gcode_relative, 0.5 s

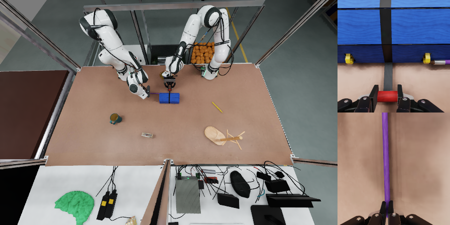R 256 -265 28, -42 2 -91, 91 -5 -42, 7. L 211 26 23, 51 -3 -86, -5 -100 0, 31. Camera 859 38 1039, -33 -2 -94, 0 100 -2

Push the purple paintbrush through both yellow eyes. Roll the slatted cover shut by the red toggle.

T1 G91 G1 X0.5 Y-2.2 Z0.4 A0.0 B0.0 C0.0 S0.0
T2 G91 G1 X3.3 Y0.3 Z0.1 A0.0 B0.0 C0.0 S0.0
